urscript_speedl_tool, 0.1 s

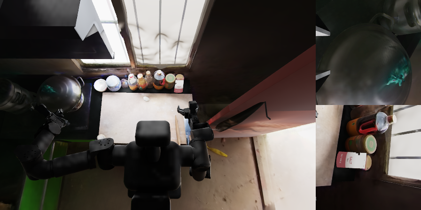R 209 1143 360, -11 58 81, 99 0 14, 107. L -730 1171 298, -46 75 47, 71 0 70, 56. Camera 1403, 0 95 30, 100 0 0

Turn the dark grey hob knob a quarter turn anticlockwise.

speedl(in_tool([0.000, 0.000, 0.000, 0.00, 0.00, 0.00]), a=5) # right
rq_move(0) # right
speedl(in_tool([-0.103, -0.048, 0.068, -0.07, -0.13, 0.03]), a=5) # left
rq_move(134) # left
